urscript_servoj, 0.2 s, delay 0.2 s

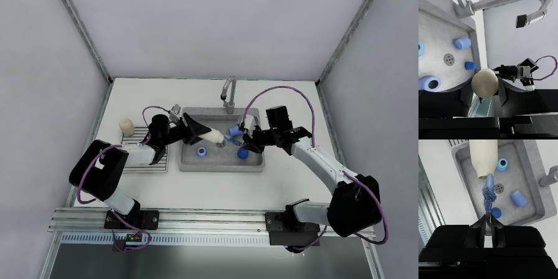R joints 21 73 50 -30 -35 -39, 262 -123 147, 27 71 -65, 94 -33 3, 11. L joints -25 90 33 45 34 -72, 308 31 168, 51 -84 -18, -7 -25 97, 52. Camera -169 15 931, 50 0 -86, 1 -100 1
servoj([0.3581, 1.2773, 0.8803, -0.5180, -0.6126, -0.6795]) # right
rq_move(224) # right
servoj([-0.4282, 1.5724, 0.5758, 0.7847, 0.5904, -1.2582]) # left
rq_move(110) # left

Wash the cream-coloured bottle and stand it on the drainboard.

servoj([0.3617, 1.2917, 0.8728, -0.5363, -0.6140, -0.6883]) # right
rq_move(255) # right
servoj([-0.4306, 1.5701, 0.5761, 0.7876, 0.5893, -1.2598]) # left
rq_move(226) # left
